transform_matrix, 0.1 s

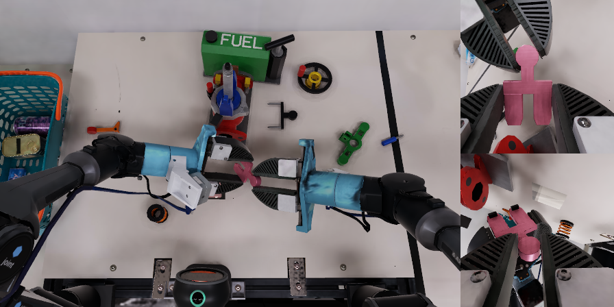R 231 -67 97, 22 83 -52, -93 2 -37, 21. L 260 -34 83, 0 -91 -42, -64 33 -70, 47. Camera 106 -15 709, 28 1 -96, 0 -100 -1
right matrix: 0.302 -0.927 0.223 0.231 -0.563 0.016 0.826 -0.067 -0.769 -0.375 -0.517 0.097; gripper: 0.021
left matrix: -0.771 -0.637 -0.004 0.260 -0.264 0.326 -0.908 -0.034 0.579 -0.699 -0.420 0.083; gripper: 0.047

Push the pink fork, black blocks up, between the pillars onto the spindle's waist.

right matrix: 0.307 -0.926 0.221 0.231 -0.560 0.012 0.828 -0.068 -0.769 -0.378 -0.515 0.098; gripper: 0.000
left matrix: -0.776 -0.630 -0.001 0.260 -0.264 0.326 -0.908 -0.034 0.572 -0.705 -0.420 0.083; gripper: 0.058
